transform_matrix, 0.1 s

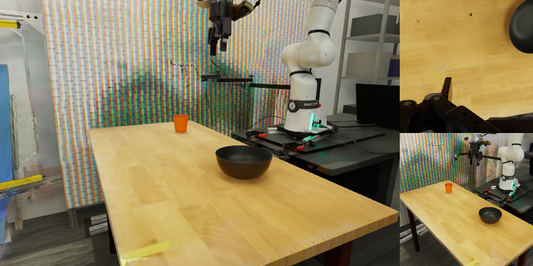R 469 32 368, 10 10 -99, 11 99 12, 87. Camera 951 869 319, -43 -87 -24, -90 44 0
matrix: -0.988 0.114 0.102 0.469 0.125 0.987 0.105 0.032 -0.089 0.116 -0.989 0.368; gripper: 0.087

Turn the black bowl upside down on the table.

matrix: -0.990 0.083 0.114 0.471 0.093 0.992 0.085 0.048 -0.106 0.094 -0.990 0.355
